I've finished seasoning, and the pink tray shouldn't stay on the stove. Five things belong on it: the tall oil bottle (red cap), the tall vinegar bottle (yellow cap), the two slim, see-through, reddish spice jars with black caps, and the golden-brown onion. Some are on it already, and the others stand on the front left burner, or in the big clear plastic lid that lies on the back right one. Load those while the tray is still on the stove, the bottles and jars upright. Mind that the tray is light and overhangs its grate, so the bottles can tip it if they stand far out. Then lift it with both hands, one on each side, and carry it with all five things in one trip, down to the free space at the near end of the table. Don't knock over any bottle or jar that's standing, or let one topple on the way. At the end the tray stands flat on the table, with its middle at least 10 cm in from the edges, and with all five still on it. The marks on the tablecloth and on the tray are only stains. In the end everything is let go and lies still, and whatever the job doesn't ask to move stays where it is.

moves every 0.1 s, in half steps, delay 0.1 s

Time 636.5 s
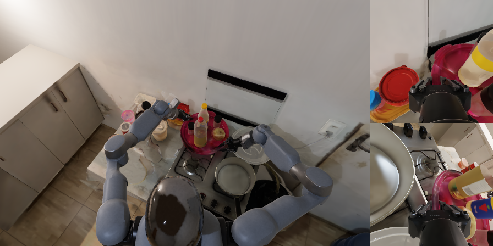C555 R543804415432573513455445571020e623720325 L507804473557574535558494418023e418729371

R497484506e501508494 L501484506
R497488506 L503490504
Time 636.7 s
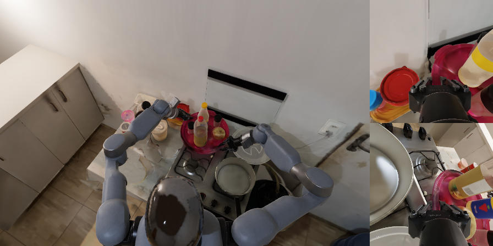C555 R543803415433573513455445571020e623721324 L507802473557574535558494419023e418727372

R497490506 L501490504
R497490506 L501490504
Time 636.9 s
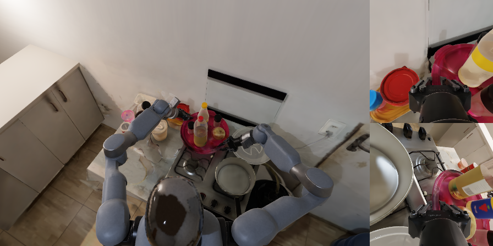C555 R543803415432572513455445571020e623721324 L507802473557574535558494419023e418727372

R497490506 L503490504
R499492504 L503492504
R499494504 L500494502
